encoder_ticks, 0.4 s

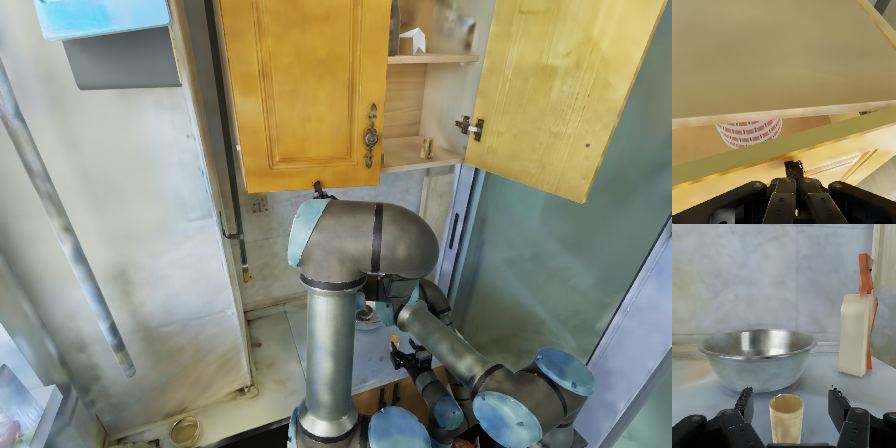R joints 96 6 125 -303 -101 -178, 425 -82 90, 99 -10 -14, -10 -100 0, 66. L joints 61 -75 126 -287 -69 28, 476 209 732, 64 6 76, -9 100 0, 0. Camera -269 436 1055, 82 -31 -49, -35 -94 0
3140,2116,3471,-1403,897,25,66,2739,1199,3481,-1216,1260,2367,0

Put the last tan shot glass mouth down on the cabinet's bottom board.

3138,2127,3454,-1397,899,24,66,2744,1215,3457,-1206,1258,2363,0
